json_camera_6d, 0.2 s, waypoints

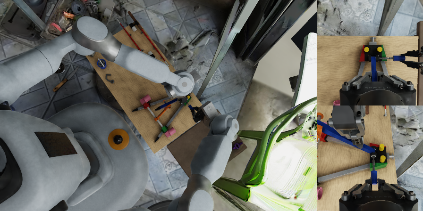R 164 18 1241, -29 -21 93, 81 -58 13, 13. L 92 -32 1217, 4 17 98, 60 79 -16, 12. Camera 1424, 0 -21 -98
{"right": {"position": [0.164, 0.018, 1.241], "rotation": [-0.513, -0.790, -0.336, 0.807, -0.578, 0.126], "gripper": 0.013}, "left": {"position": [0.092, -0.032, 1.217], "rotation": [0.802, -0.594, 0.067, 0.596, 0.787, -0.163], "gripper": 0.012}}

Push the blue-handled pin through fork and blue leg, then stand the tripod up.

{"right": {"position": [0.156, 0.008, 1.242], "rotation": [-0.504, -0.795, -0.338, 0.811, -0.570, 0.134], "gripper": 0.000}, "left": {"position": [0.092, -0.033, 1.217], "rotation": [0.806, -0.588, 0.072, 0.590, 0.789, -0.170], "gripper": 0.000}}
